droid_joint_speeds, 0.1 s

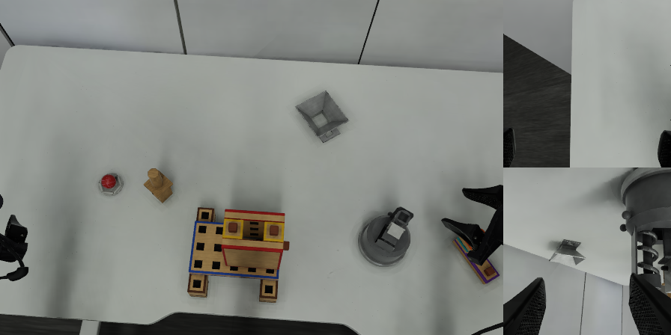R joints -36 98 -52 58 64 51, 331 -340 145, 47 60 -65, -83 56 -9, 58. L joints 13 44 -41 18 47 19, 214 402 270, 64 37 -67, -3 -86 -51, 99. Camera 28 -14 943, 40 4 -92, 9 -100 0

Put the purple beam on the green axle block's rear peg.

[-0.28, 0.09, 0.09, 0.09, 0.05, -0.21, 0.42, 0.00, 0.00, 0.00, 0.00, 0.00, 0.00, 0.00]
